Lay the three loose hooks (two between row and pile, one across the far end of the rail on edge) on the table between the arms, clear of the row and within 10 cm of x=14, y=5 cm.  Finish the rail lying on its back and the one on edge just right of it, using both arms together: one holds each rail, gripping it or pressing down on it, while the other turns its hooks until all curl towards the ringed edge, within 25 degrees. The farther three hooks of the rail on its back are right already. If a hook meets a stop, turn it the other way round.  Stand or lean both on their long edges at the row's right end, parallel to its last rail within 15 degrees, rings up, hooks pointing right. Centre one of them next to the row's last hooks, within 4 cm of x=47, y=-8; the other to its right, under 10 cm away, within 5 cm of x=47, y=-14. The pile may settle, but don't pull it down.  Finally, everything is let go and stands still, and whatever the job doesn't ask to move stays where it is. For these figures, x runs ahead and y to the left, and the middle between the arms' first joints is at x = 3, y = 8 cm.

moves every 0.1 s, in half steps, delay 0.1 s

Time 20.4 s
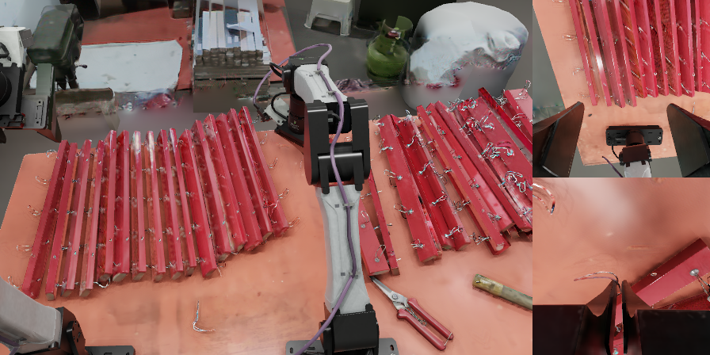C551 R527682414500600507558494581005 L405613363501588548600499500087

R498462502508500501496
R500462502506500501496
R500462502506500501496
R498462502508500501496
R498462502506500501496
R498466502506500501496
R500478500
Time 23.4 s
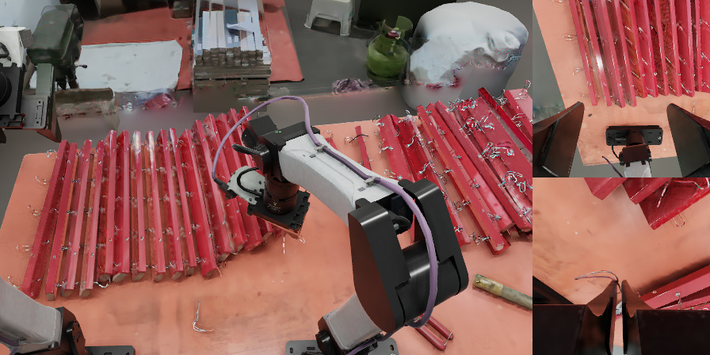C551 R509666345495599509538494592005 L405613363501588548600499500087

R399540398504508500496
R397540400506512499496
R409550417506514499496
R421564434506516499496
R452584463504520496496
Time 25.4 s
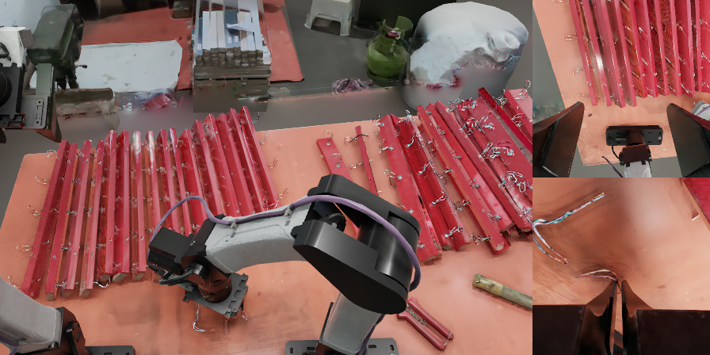C551 R485688320496599510538492592005 L405613363501588548600499500087

hold
hold
R502500500500500500516
R502500500500500500516
R515482505497500494513
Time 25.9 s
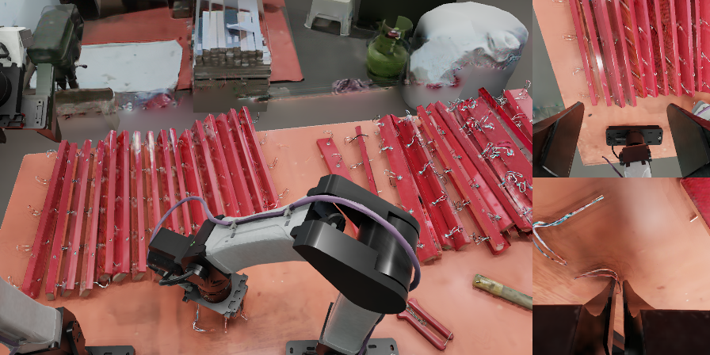C551 R485688321496599511538492592019 L405613363501588548600499500087

R527464507495498490500
R539418526495496488500
R543374546497492490500
R542356576500488498500
R552364589502482496500
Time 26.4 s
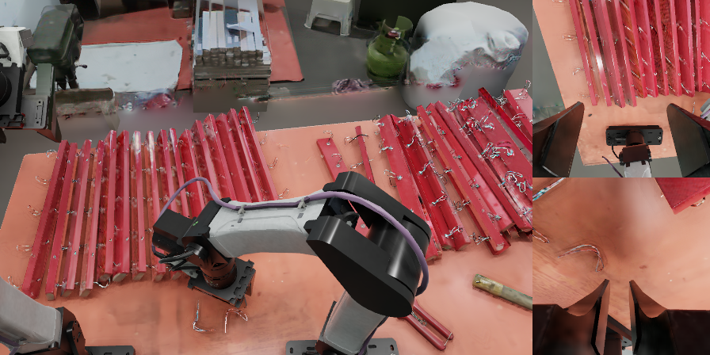C551 R489679326499599510539491591020 L405613363501588548600499500087

R577408605499478488500
R589440617498472484500
R596464631498468482500
R593478639496464480500
R589482643496462482500
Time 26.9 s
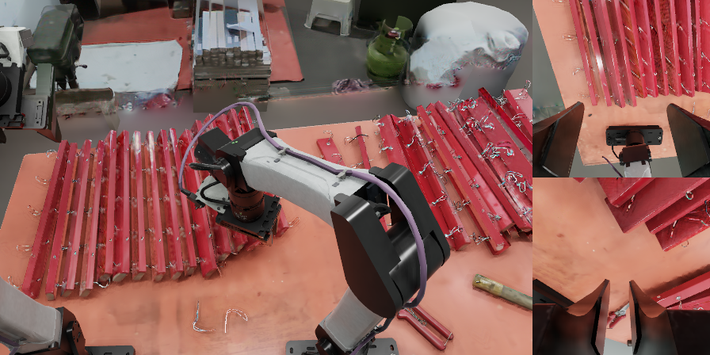C551 R505665354504599513535486593020 L405613363501588548600499500087

R588482648498460484500
R588480648498462484500
R588480650498462484500
R588482650498464484500
R592484647496464484500
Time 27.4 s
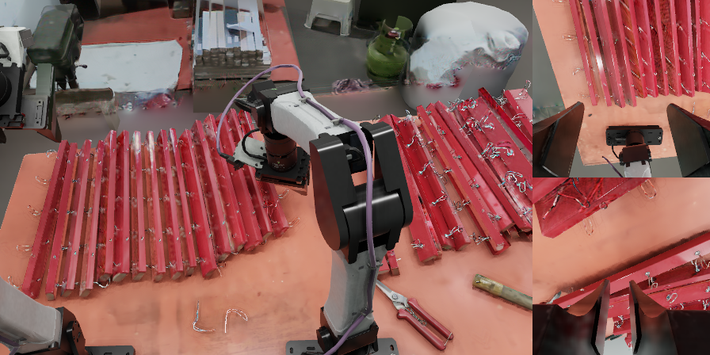C551 R521665381511598514522484596020 L405613363501588548600499500087

R589484639494466485500
R586484634494468485500
R579490616493472487500
R573496603493474489500
R568512589493476489500
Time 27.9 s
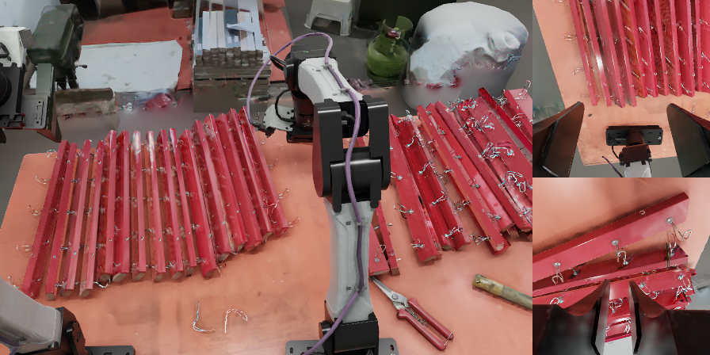C551 R537665411517597518508480598020 L405613363501588548600499500087

R565526584491478489500
R558536570491480491500
R551540563491482493500
R541532542491486493500
R534520533493488495500
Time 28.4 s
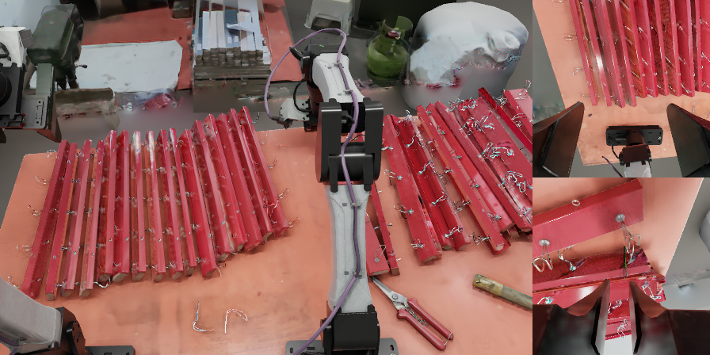C551 R547672429521596519498481598020 L405613363501588548600499500087

R524510518494490497500
R519504510496492498500
R516500502496494498500
R516500498496496498500
R514500499
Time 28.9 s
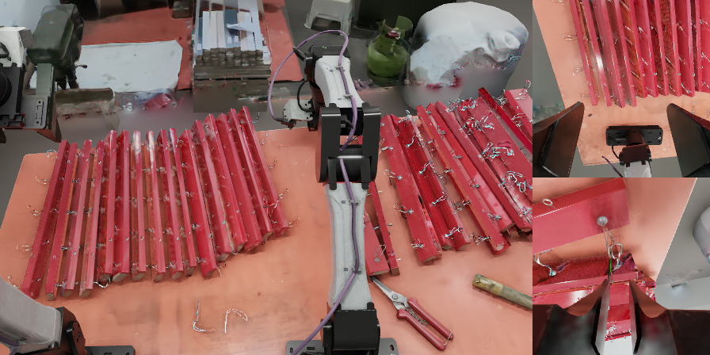C551 R549674433522595520494481598020 L405613363501588548600499500087

R514500499
R514500499
R514500499
R512502499
R508502497
R502502498
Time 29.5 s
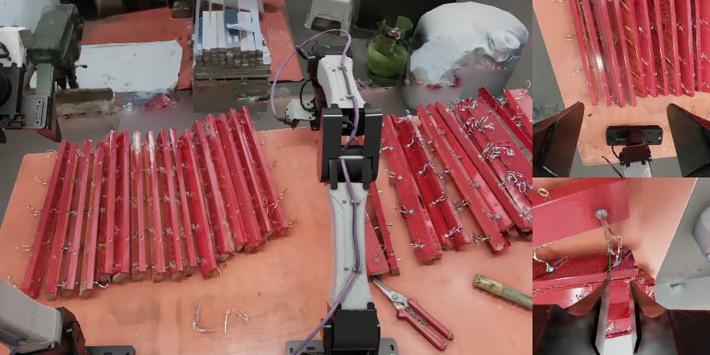C551 R551674433523596519493482598020 L405613363501588548600499500087

hold
hold
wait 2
R500508504
R505512506504502502500
R510528503502502500500
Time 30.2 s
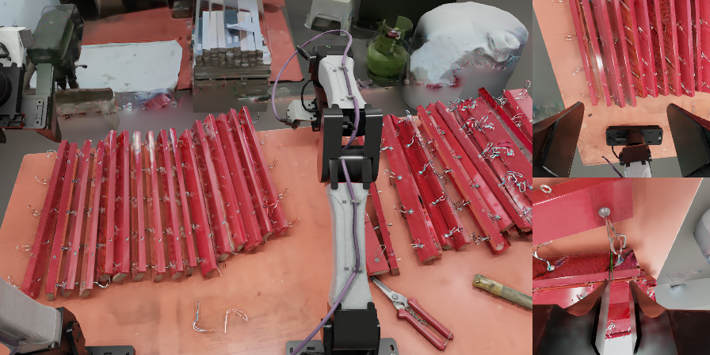C551 R551674432523596518493483598020 L405613363501588548600499500087

R516540498500504500500
R520544496498504500500
R520540498498504500500
R514534503
R510532501498502500500
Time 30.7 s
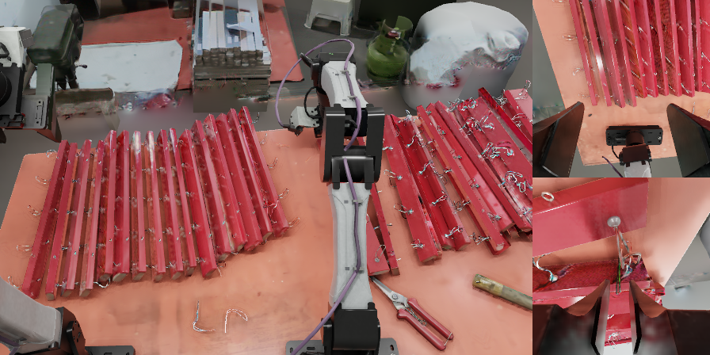C551 R554679431523596515494486599020 L405613363501588548600499500087

R504528500
R504520500
R504514502
R502512502
R502512502
R502512502
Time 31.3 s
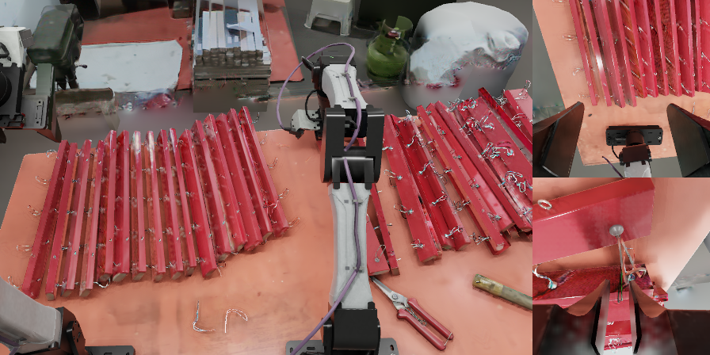C551 R554682431523596514495487599020 L405613363501588548600499500087

R504510502
R502506502
hold
hold
hold
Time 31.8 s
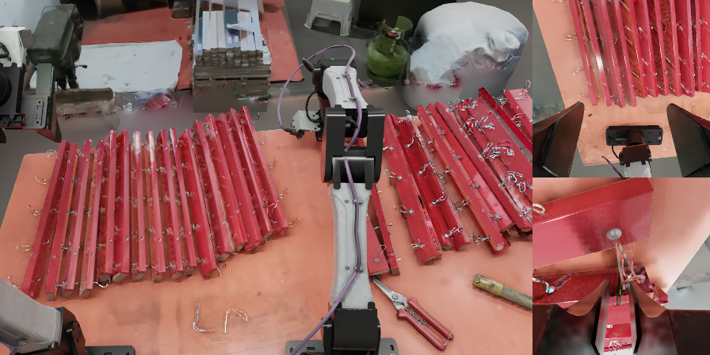C551 R555683431523596515495486599020 L405613363501588548600499500087

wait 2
R500502498498500500493
R500502498500500500493
R500502500500500500489
R500500500500500500494
R500496502502500500491
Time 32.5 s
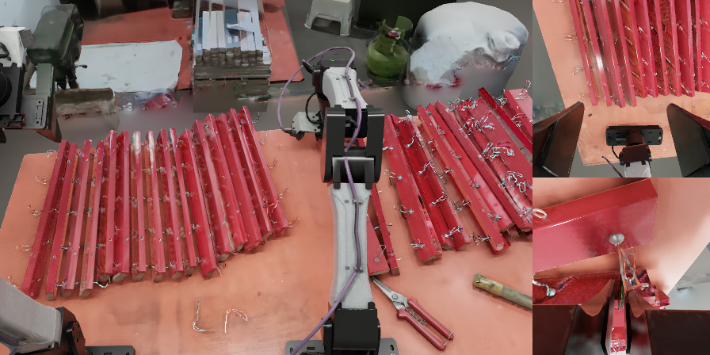C551 R555684431523596514495487599007 L405613363501588548600499500087

R500496502
R496482504
R492470503506500499500
R487450507510498499500
R483430510514496501498
R485418512518498500498
R481406512520496500498
R479406514520496500498
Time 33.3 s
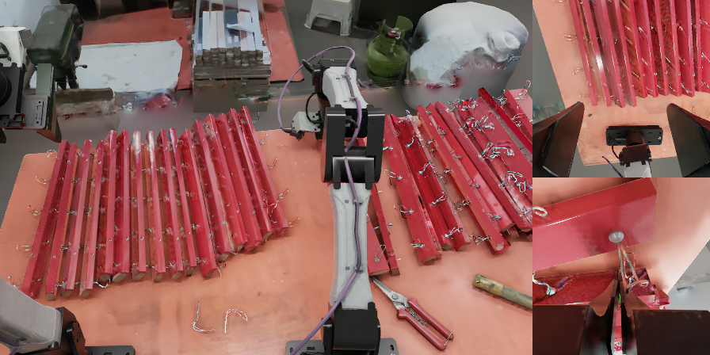C551 R555682431523596515495486599003 L405613363501588548600499500087

R479412512518496500498
R481426510516496500498
R485436510514498501498
R485436510514498501498
R485436510512498501498
R487436509514498501498
R487436509514498501498
R487440509514498501498
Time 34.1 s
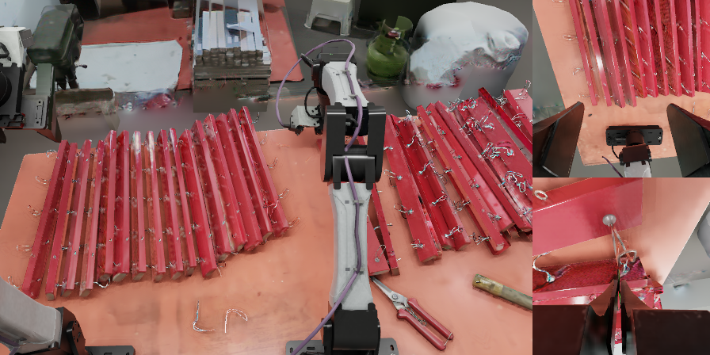C551 R554677432523595519494482598003 L405613363501588548600499500087

R491454507510498499498
R496480502
hold
R504512500
R502512500
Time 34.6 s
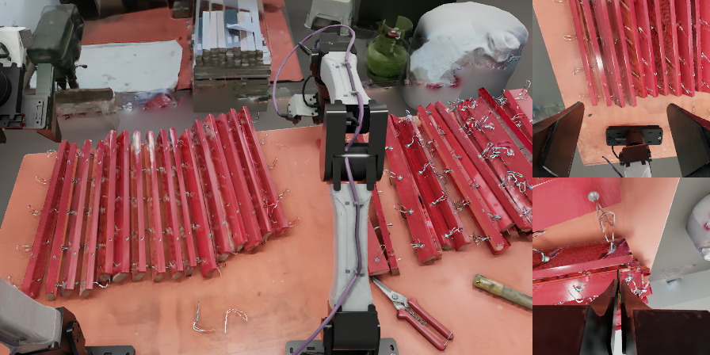C551 R552669433523594525493476597003 L405613363501588548600499500087

R502512500
R502512500
R504510500
R502510500
R502510500
R502512498
R504516496
R504516496
R502516496
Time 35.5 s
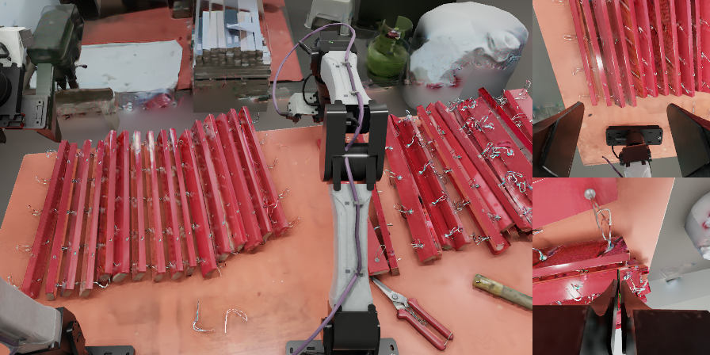C551 R552669434523594525493476597003 L405613363501588548600499500087

R502512496
R502504498
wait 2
R497488490500502502498
R492476485
R481458468504502504498
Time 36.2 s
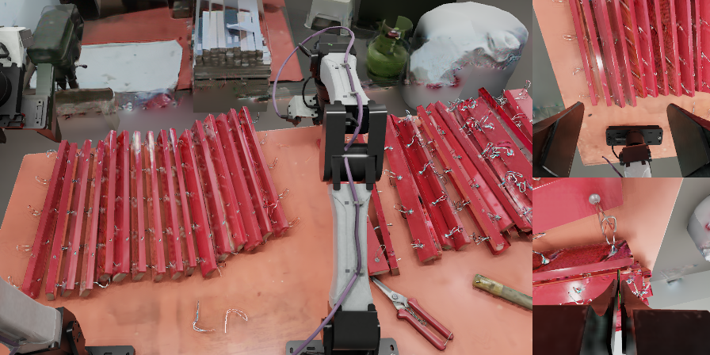C551 R552671433523594523493478597003 L405613363501588548600499500087

R471442453509502505498
R464434443513502507498
R461420458525502507498
R459430458529502507498
R459450450527504509498
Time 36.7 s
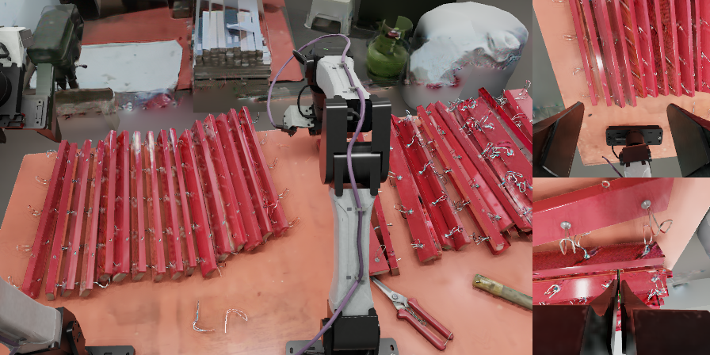C551 R548668419523596519493482598003 L405613363501588548600499500087

R453466433525504509498
R448468423527504511498
R439466402530506513498
R434464390532506515498
R431466379530508517498
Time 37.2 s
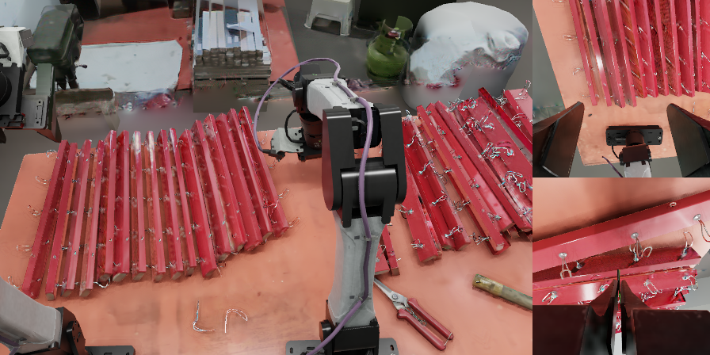C551 R539668396521595522494479598003 L405613363501588548600499500087

R432474372530508517498
R430482371528510517498
R428490369526512517498
R423494375526514517498
R419500378526516519498
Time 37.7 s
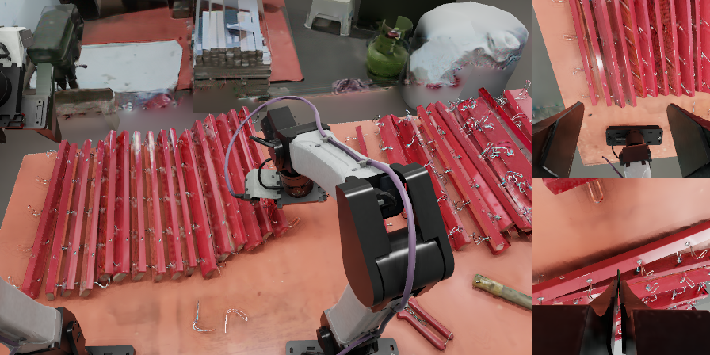C551 R524666367514594531494469595003 L405613363501588548600499500087

R409508385526520521498
R404514385527524523498
R398520392525526526498
R396522394525530528498
R408532411523532528498
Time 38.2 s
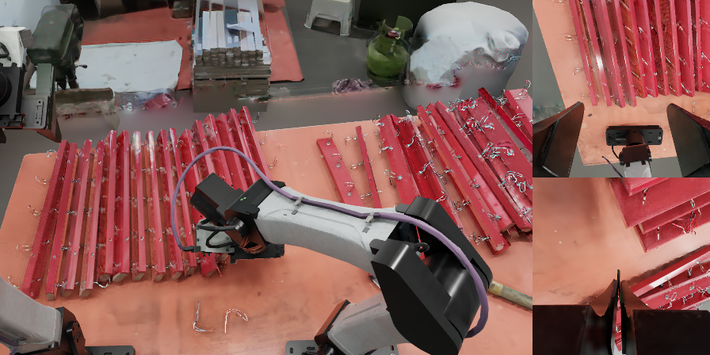C551 R503669345505591542496458591003 L405613363501588548600499500087

R422548426519532526498
R449560455515530525498
R465568475512524523498
R483564490510520519498
R489556495507512513498
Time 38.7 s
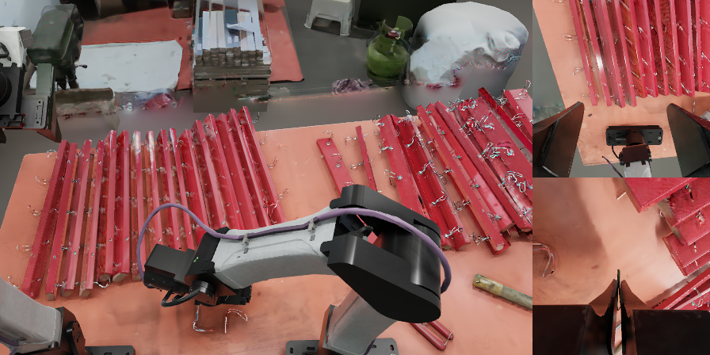C551 R491681332504588548508452587003 L405613363501588548600499500087

R492538499505508512498
R494526501505506510498
R494514501505504510498
R498508500505504508498
R500506500505502508498
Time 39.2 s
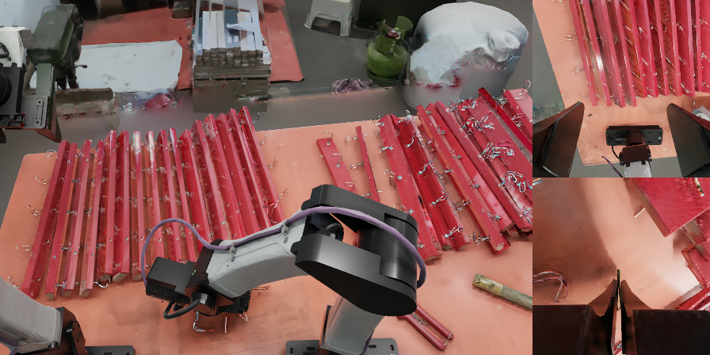C551 R490686332504587548512452587003 L405613363501588548600499500087

R502504500505502506498
R504504500
R502504498
hold
hold
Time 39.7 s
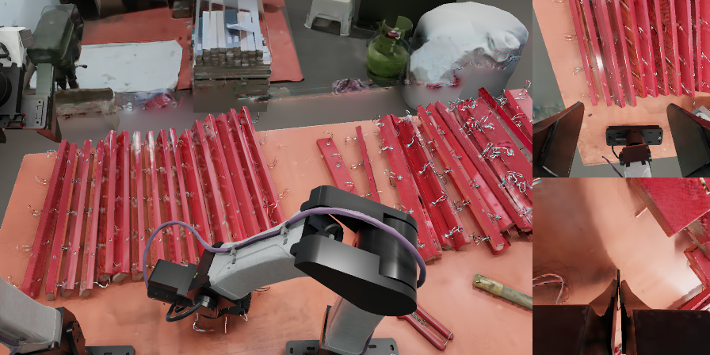C551 R491687331504587549512451586003 L405613363501588548600499500087

R498496502
R498496502
R498496502
R498496500
hold
